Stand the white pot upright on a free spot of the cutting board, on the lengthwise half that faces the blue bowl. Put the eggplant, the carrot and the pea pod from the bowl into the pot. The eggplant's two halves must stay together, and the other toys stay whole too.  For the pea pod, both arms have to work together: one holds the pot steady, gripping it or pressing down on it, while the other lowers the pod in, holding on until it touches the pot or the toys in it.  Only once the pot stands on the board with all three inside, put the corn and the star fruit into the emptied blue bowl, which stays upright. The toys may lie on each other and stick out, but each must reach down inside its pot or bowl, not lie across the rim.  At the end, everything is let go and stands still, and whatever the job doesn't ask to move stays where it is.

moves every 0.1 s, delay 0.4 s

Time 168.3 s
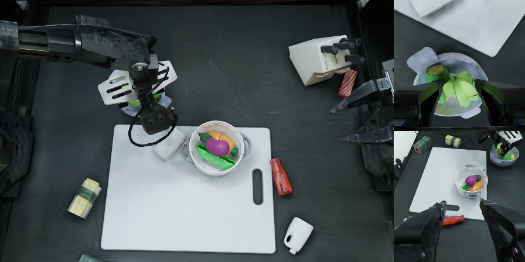C570 R558631300411545490489500599042 L470677335483598509589511545045

hold
hold
hold
hold
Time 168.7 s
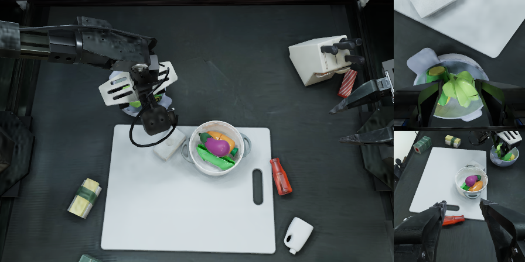C570 R558631300411545490489500599042 L470677335484598509589510545045

L499501500500500500514
L499501500500500500510
L499501500500500500508
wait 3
L499486499
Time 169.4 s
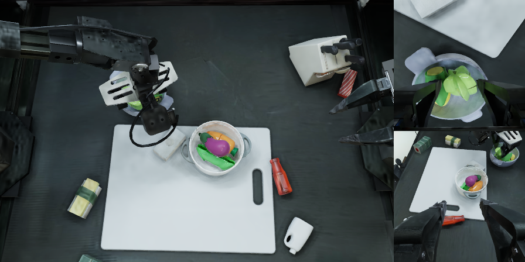C570 R558631300411545490489500599042 L470677335484598509589510545052

L499470498
L485456498499500497500
L472448499498500494500
L458452501497500494500
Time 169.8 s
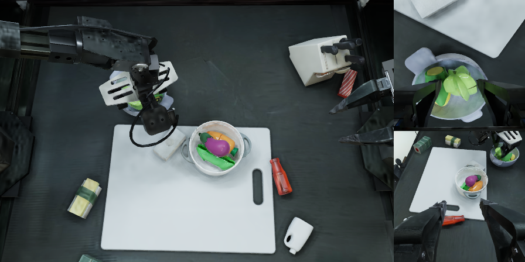C570 R558631300411545490489500599042 L470677335484598509589511545052

L449459502497500495500
L453469501497500496500
L460476501498499497500
L476487499
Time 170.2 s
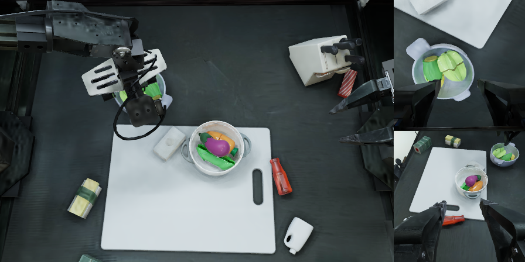C570 R558631300411545490489500599042 L462662335488599508589507544053

L488495498
L495500497
L497501498
L498501497
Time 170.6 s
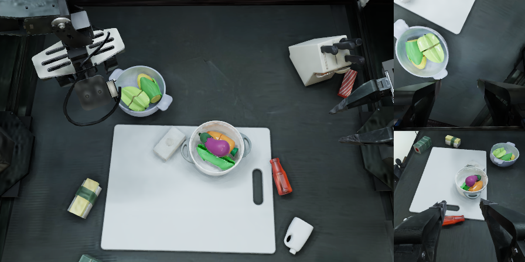C570 R558631300411545490489500599042 L450653336492600506590504544053

L498500498
L498500498
hold
hold
hold
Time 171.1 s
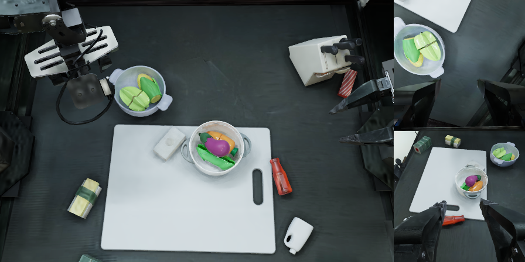C570 R558631300411545490489500599042 L448652336492600506589504545053

hold
hold
hold
hold
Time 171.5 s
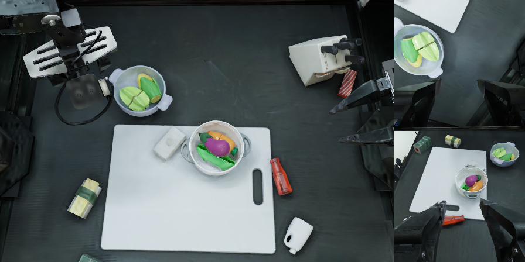C570 R558631300411545490489500599042 L448652335492600505589505545053

hold
hold
hold
hold
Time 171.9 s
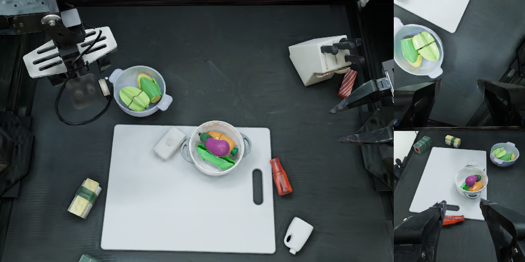C570 R558631300411545490489500599042 L448652335492600505589505545053

hold
hold
hold
hold
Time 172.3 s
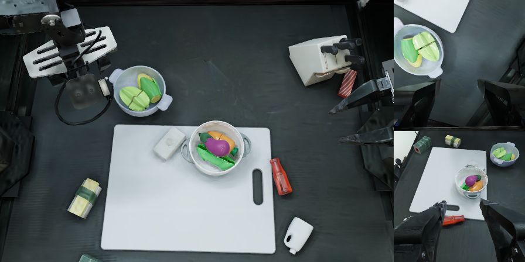C570 R558631300411545490489500599042 L448652335492600505589505545053

done
